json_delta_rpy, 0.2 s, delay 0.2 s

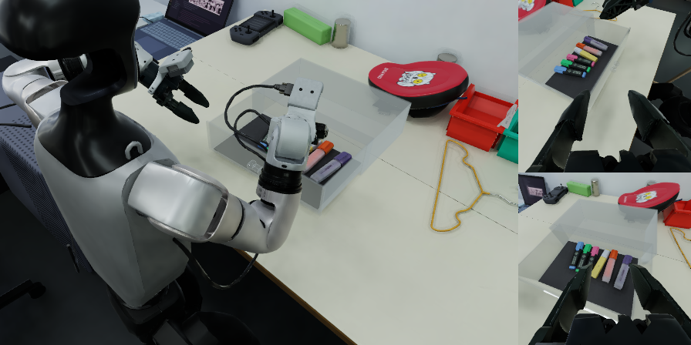R 369 -60 149, 80 30 -52, 36 -93 0, 51. L 260 136 149, 38 -71 -59, -87 -49 2, 52. Camera -181 -432 667, 53 48 -70, 68 -74 0

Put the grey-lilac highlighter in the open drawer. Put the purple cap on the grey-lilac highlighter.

{"right": {"position": {"x": -0.2, "y": -0.4, "z": 0.0}, "grip": 0.63}, "left": {"grip": 0.63}}
